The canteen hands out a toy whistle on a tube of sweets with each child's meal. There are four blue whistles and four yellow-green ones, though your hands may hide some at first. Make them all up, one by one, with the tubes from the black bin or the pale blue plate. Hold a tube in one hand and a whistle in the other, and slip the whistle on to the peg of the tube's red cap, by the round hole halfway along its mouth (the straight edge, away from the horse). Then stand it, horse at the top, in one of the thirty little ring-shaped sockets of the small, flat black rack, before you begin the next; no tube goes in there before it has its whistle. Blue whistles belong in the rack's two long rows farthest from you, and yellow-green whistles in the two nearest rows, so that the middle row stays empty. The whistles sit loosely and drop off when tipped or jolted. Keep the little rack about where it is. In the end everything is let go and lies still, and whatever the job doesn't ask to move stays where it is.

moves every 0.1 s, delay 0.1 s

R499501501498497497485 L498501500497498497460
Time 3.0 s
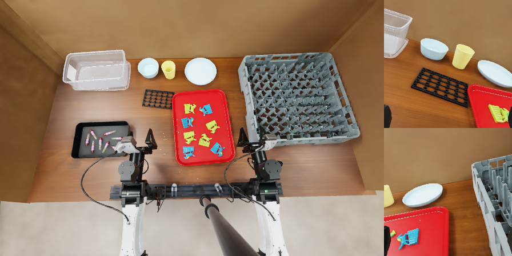C573 R566676307491506599597524508093 L447678306502508600595468500093

R498501502496494493485 L497502501494495494460
R494501504494490488492 L492502501490491489460
R489494504495485484500 L488496501489488485474
R485485506497482482500 L482490502490485483486
R483479509499480481500 L481491504490485482500
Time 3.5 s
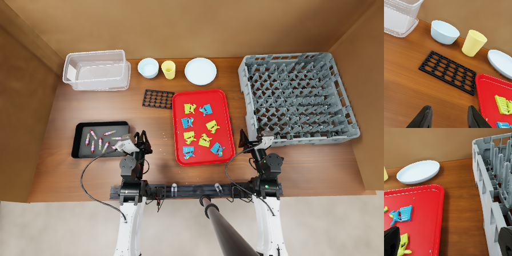C573 R566684309486522596598517511078 L445683307497524597591461512029

R481480511499479480500 L479494504490485482500
R481482513499479480500 L476495505490484482500
R481483515500480480500 L475495506490485481500
R480485516499480480500 L476495507490486481500
R479487518499480480500 L478496507490488481500
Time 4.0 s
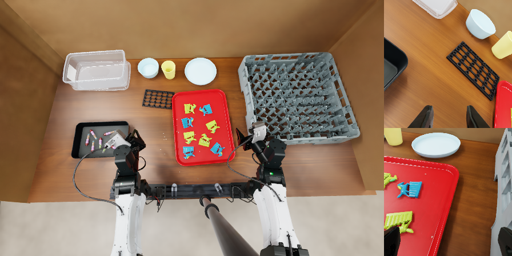C573 R561686313471540587595500532078 L435686307483545588576449541028

R479487520500480480500 L480497509491489481500
R479488522500481480500 L478497510491489481500
R479490523499482480500 L477498511491490481500
R481489525500482480500 L476498511492490482500
R482490527500483480500 L477498512492490482500
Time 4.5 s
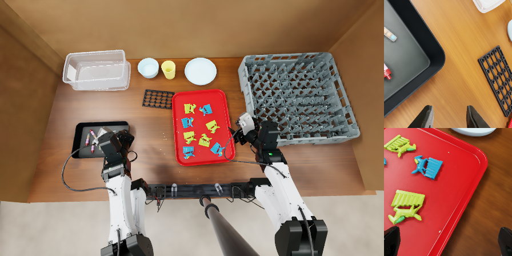C573 R553690318462558572583488554078 L425690308480565573555445563028

R482491528500483480500 L476498512492489483500
R481492529499483481500 L474498513492489483500
R481493529499483481500 L473500513491489483500
R480493530500483481500 L473499514492488484500
R480494530500483482500 L473500514492488484500
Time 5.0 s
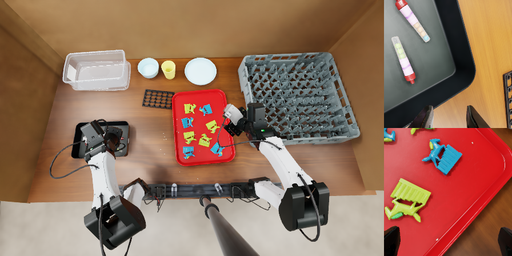C573 R545694326463577552562479575078 L413696310488584552527452583028

R481495530499483482500 L473501512491487484500
R481496530499483482500 L473502512491487484500
R481496530499483482500 L474502513491487485500
R481496530499482482500 L475503512491487485500
R482497529498482483500 L476503512490486485500
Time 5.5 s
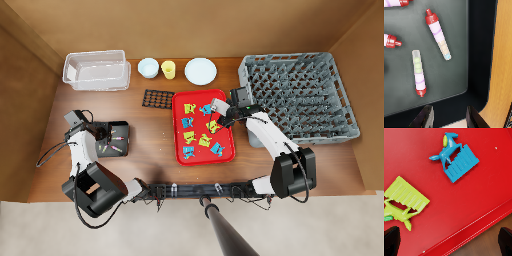C573 R538698333473590534539478590078 L404700312501594533503467594028

R482498528498482483500 L477504511490486485500
R483499527498482483500 L479505511490485485500
R483499526498482483500 L482505510490485485500
R484499525498482484500 L484505510489485485500
R489497521501487489500 L488503509494489490500
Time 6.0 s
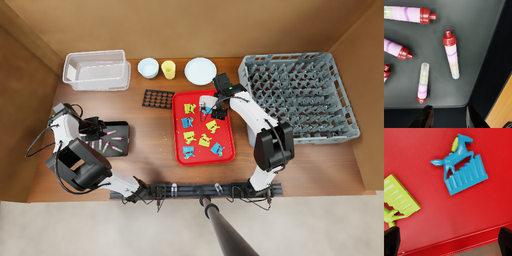C573 R532702340489598516513485598078 L397703314518597514483489598028

R490497519500488489500 L490504509495490492500
R491497516498488489500 L493503506495490492500
R490498517499488490500 L493504507496491493500
R490500515499488490500 L495503505498493495500
R492499513499488490500 L496501505500495497500
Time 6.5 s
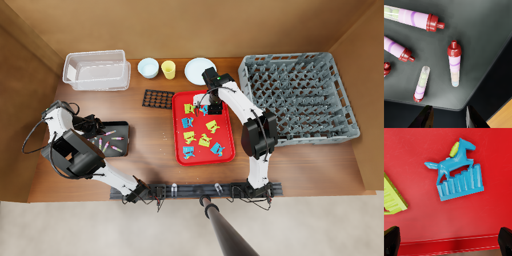C573 R529704344502600508497492600078 L394705315527596507472501596028

R491499514499488490500 L496499505501497498500
R492501512498488490500 L497499504501497499500
R493502512498487489500 L497500504501497499500
R494501511499489492500 L497500504
R495499510501492495500 L497500503
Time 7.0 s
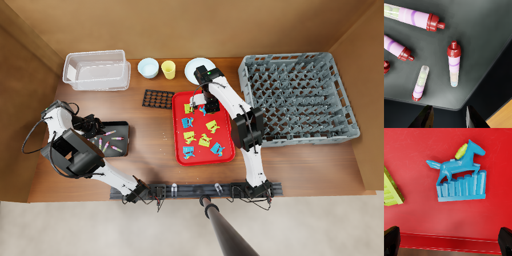C573 R528706346515599500484502599078 L394705316527596507470501595028

R496496508503495498500 L498500502
R496495507503497499500
R495495506503498500500
R495495505503498500500
R496497504
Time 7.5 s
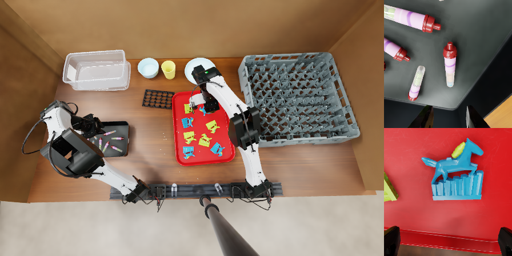C573 R528706347518598501480502598078 L393705316528596508469501595028

R497498502
R498499502
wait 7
L501506500
L501512500
L503523499499499499500
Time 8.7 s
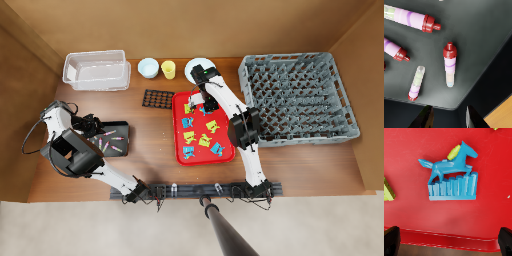C573 R527705348518598503478501598078 L393705317528596509469500595028

L506532497
R500507501499499500500 L509530494497499497500
R501514501 L510521493497499497500
R501523501499498500500 L508514495498500498500
R503527498 L507513496
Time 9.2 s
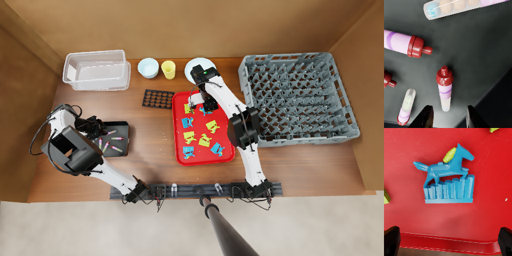C573 R526706349518598504478500598078 L393713317527596509468500595028

R506529492496498498500 L507513495
R506522492496498498500 L508512494498500498500
R506519492496499498500 L508511495498500498500
R506518493497499499500 L508510495498500498500
R506519492497499499500 L507510495498500498500
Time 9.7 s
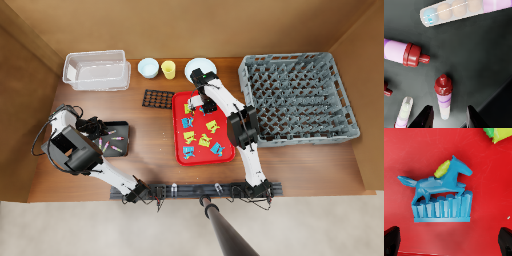C573 R526714351517598506476498597078 L393715317527596510467500595028

R506518491496500498500 L508510495498500498500
R506515492496500498500 L508510495
R505513493497500499500 L508509495498500498500
R505514493497500499500 L508511495498500498500
R506515492497500499500 L507513495498500498500
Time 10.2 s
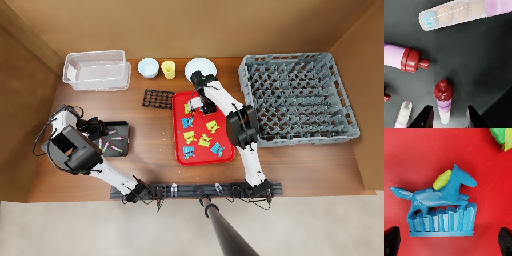C573 R526717350517598506475498597078 L393717317527596510467500594028

R506513493497500499500 L508512495498500498500
R506511492496500498500 L508509494498500498500
R506508492496500498500 L508507495
R506508493497500499500 L507506495
R505506494498500499462 L507506495498501498478
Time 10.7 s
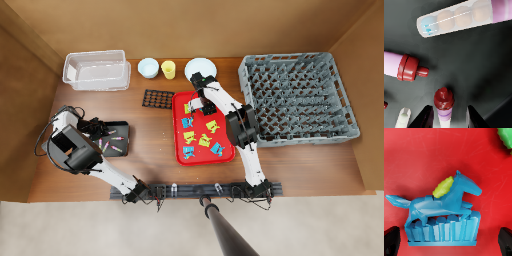C573 R526719350517598506475499597078 L393718317527596509467500594028

R506505493497500499462 L507506495498501498478
R504503495498500499482 L506505496498501498492
R504503496498500499487 L506504496
R504503497498500500487 L505504496
R503503497499500500487 L504504496
R502503496 L504504496
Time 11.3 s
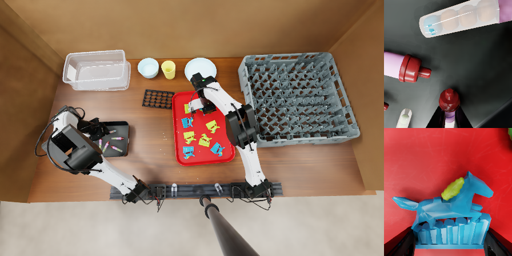C573 R526720349517598505475500597054 L393719317527596509467500594010

R502503496 L504504496
R502502497 L503504496
R502503497 L503504496
R502502497 L503504496
R502502497 L504504497
R501502497 L504504497
R501502498 L503504496
R501502498 L503504496
R502502498 L503504496
R501502498 L504504497
R501502498 L504504497
R501502498 L503504496
R500490501501501501490 L501493499501500502500
R498478504504501502490 L498482502504500504500
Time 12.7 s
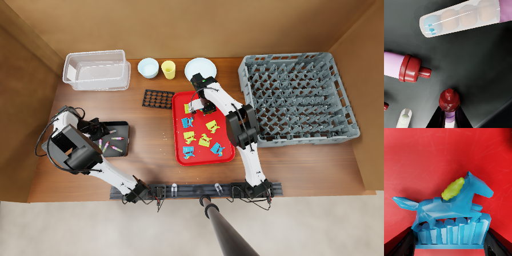C573 R526720349517598505475499597054 L393719317527596509467500594010

R497475504504502505490 L500476501506504505500
R496472505504503508490 L500470503509508505500
R494470505503505512490 L501466506514515507500
R494468506503507515490 L503464507517520508500
R492465507503508517490 L507466507519523508500
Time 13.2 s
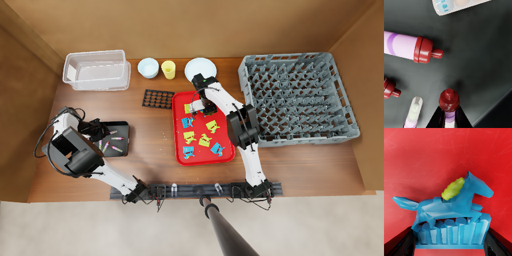C573 R527720347515599501476503597054 L396715315527595512474496596010

R491462507503509518490 L508468507520525508500
R489461505503509519490 L511469507521526508500
R488462504503510519490 L513469507521526508500
R488462503503510519490 L516469507521526509500
R487462503503510519490 L517469508521526509500
